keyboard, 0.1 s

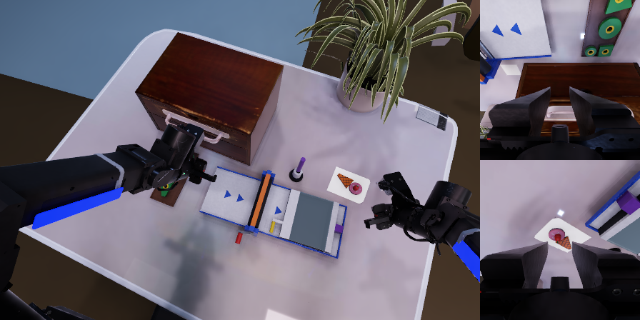R 360 696 149, -9 91 41, -98 0 -22, 32. L -133 635 258, 20 87 45, -91 0 40, 27. Camera 803, -2 92 39, 100 2 0

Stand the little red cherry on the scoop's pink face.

esc
